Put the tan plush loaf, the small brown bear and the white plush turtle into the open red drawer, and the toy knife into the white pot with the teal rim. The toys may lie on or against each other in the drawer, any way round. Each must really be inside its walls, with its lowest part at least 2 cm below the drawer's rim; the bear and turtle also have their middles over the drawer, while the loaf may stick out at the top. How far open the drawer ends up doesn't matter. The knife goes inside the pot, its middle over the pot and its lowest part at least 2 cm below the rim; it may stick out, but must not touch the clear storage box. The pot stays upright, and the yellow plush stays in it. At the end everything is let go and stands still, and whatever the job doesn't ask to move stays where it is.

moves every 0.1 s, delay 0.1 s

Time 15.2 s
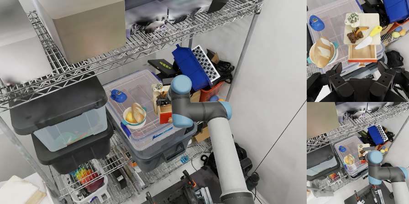C548 R522722445492590544598500518085

R503537527475501497481
R503542530473501496476
R502544530472501496480
R501545524477501497484
R500545518483500497490
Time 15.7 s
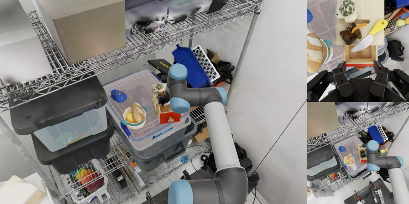C548 R523732453496597522599500517064

R500541510489500498494
R499537504494500499500
R499526496497500499500
R500518489
R500511484
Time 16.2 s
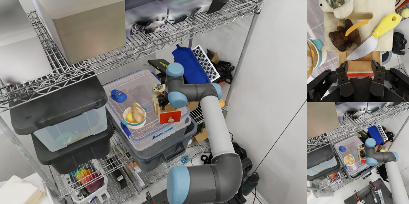C548 R523743456498599511599500516056

R501506480
R501503479
R501501478
R501501483
R501500487
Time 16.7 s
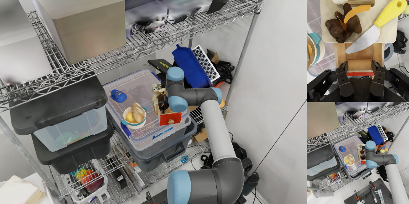C548 R524745451498599510599500516056

R501500492
R501500495
R501501497
R500501497
R500501498
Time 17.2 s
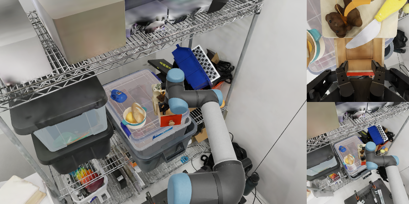C548 R524745449498599510599500516056

hold
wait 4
R499489502
R499479505
R496474508503505499500
R493473511506510497500
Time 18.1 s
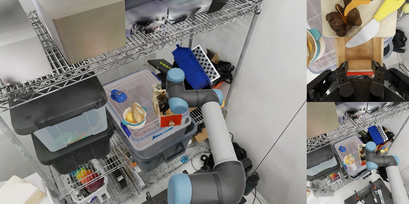C548 R524743449499599511599500516056

R487477515512520494500
R481480518517528491500
R476482522523538487500
R472483525528544485500
R469483527531549484500
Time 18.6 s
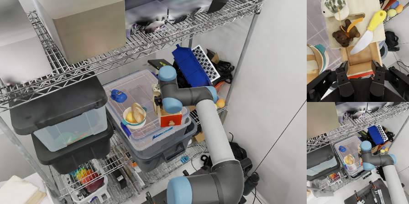C548 R520736453510597523599492493056

R467483527533551483500
R466483527534552483500
R466482527534552483500
R468483525532547484500
R470484523529543485500
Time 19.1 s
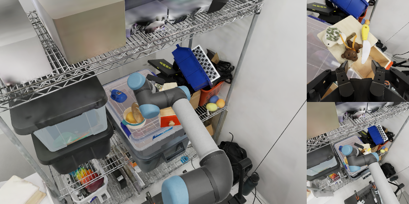C548 R511732460543582539579487440056

R475487518524534488495
R479490515519527490495
R485493510513518493495
R490496507508511496490
R494498504504506498500
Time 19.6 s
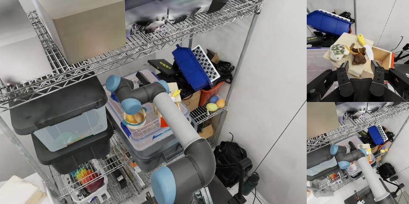C548 R505728465565566537552497414052

R496500503502503499500
R497500502
R498501501500500500504
R498501501500500500505
R499501501499500500505
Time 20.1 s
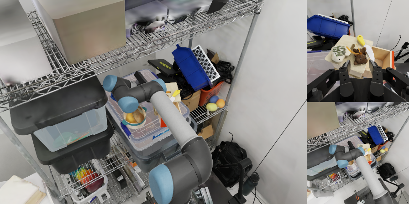C548 R504727466567564536548499412046

R499500500499500500505
hold
hold
hold
hold
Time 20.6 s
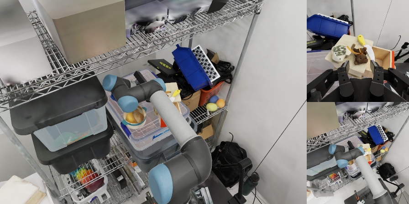C548 R503728466568564536548499412051

hold
R508506503
R516512506501501501500
R522519509
R527523510
R526524510
R525523509
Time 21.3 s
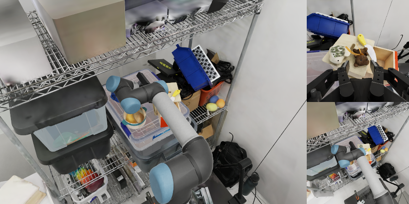C548 R507732468567565536548499412051

R519516507
R513510504
R509505502
R505501500
R504499499501501500460
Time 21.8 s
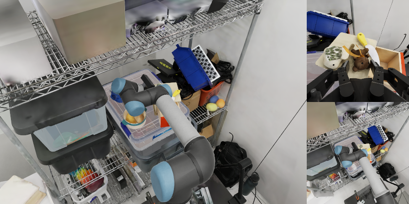C548 R511737470567565536548499412051

R503499499501501500460
R503498499501501500460
R503498499
R503498499500501500460
R503499499500501500467
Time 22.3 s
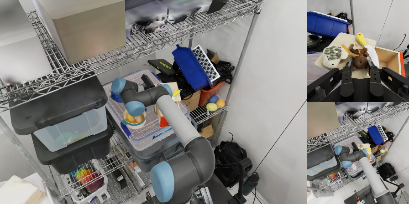C548 R511737470567565536547500412033

R503499499500501500467
R502499500500501500467
hold
hold
hold
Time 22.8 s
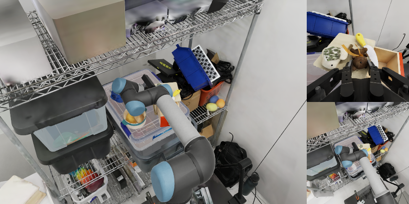C548 R512737470568565535546500411033

hold
hold
R498491500
R497482499
R498477496498496501490
R499475494496492503490
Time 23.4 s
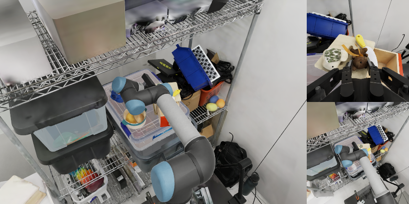C548 R512734470568565535546500411033

R501480489492485506490
R504486486488479508490
R508492480483470512490
R511497475479463515490
R514500471475457517490
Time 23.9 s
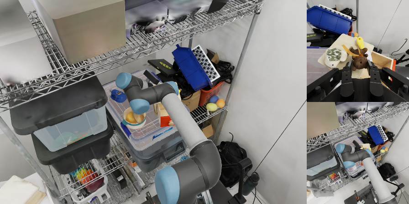C548 R513729467557573538560495420033

R515501468473453519490
R515501466472451520490
R515500464472450521490
R515500464472450521490
R515500464473451521490
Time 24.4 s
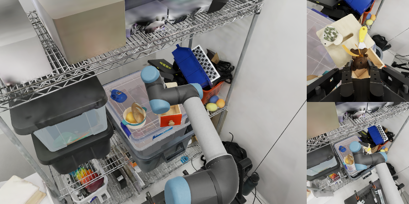C548 R518729458524591533591491460033

R513500467475456519490
R512499470478460517490
R510498476483468514490
R508498481486474511490
R505498487491483508490
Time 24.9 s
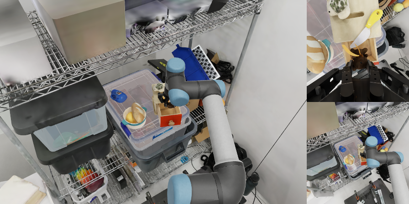C548 R523729449497599512600503504032

R503499492494490505490
R501500496497494503490
R500501498498497502490
hold
hold
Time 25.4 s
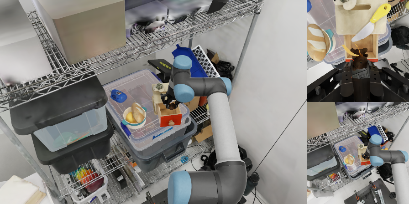C548 R524728446490599505598509515032

hold
hold
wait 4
R499511505
R498522510
R497535515501500499490
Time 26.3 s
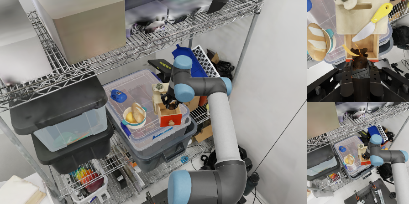C548 R524729447490599504598510516032

R495546519
R495548519
R494548518501500500490
R495542515
R495537513
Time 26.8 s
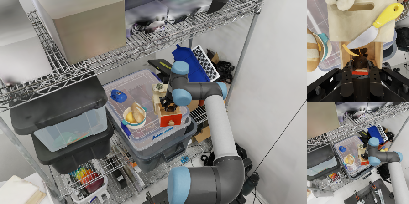C548 R523741452490599506598509515032

R496527508
R497518505
R497510502500500500515
R497506500500500500515
R498504499500500500515
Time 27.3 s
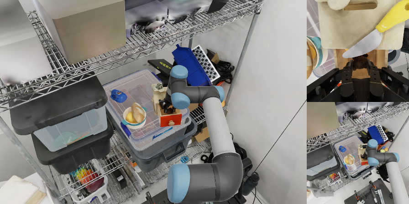C548 R523748455490599506598509515032

R498503498500500500516
R498502498500500500516
R498501498
hold
hold
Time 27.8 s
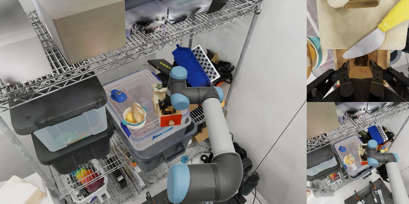C548 R522749455490599506598509515047

R500498500
R501498500
R501498500
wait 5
R502489500
R503478500
R501469504504500500500
R499463507508500500500
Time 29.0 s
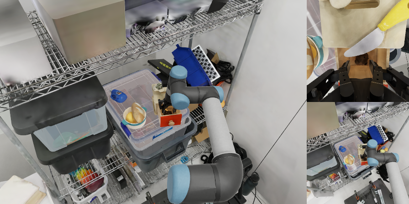C548 R522747454490599506598509515047

R494464516517501500507
R490465524524501500507
R484466534534502501514
R479468541542502501514
R476472546547503501518
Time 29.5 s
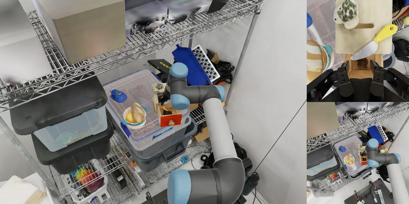C548 R520736460489596525599507516052

R474475548550503501514
R475480544547503501515
R476485539543502501512
R480489531535502501510
R484494524528501501506
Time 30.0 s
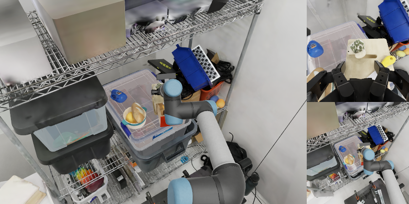C548 R513729474489573568599501515069

R489498516518501501505
R492501509511501501500
R495503505505500500500
R497505502
R497505501
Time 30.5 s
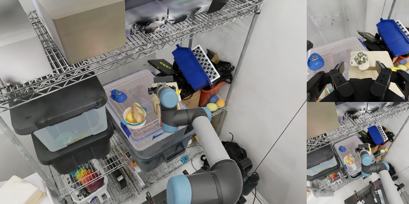C548 R510726479489558581599500514075

R498505500
R498505500
R499504500
R499503500
hold
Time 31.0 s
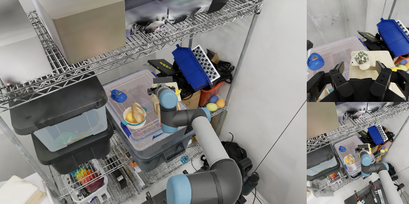C548 R509727479488558581599500514075

hold
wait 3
R501505507500501500500
R501512515
R500517521
R499521525
